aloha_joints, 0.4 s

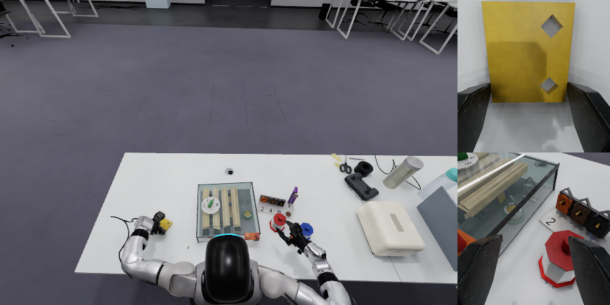R joints 76 -74 -40 -26 70 -10 29, 213 -244 154, 78 48 -40, 52 -85 0, 49. L joints -44 81 -62 16 -48 43 -41, 261 323 15, 20 -12 -97, -52 -85 0, 57. Camera -108 13 1027, 65 -3 -76, -3 -100 2
[-0.760, 1.406, -1.081, 0.275, -0.842, 0.754, -0.710, 0.68, 1.326, -1.300, -0.701, -0.460, 1.223, -0.180, 0.500, 0.58]

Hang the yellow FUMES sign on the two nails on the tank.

[-0.806, 1.463, -1.075, 0.215, -0.848, 0.810, -0.743, 0.19, 1.252, -1.332, -0.628, -0.456, 1.126, -0.261, 0.496, 0.34]
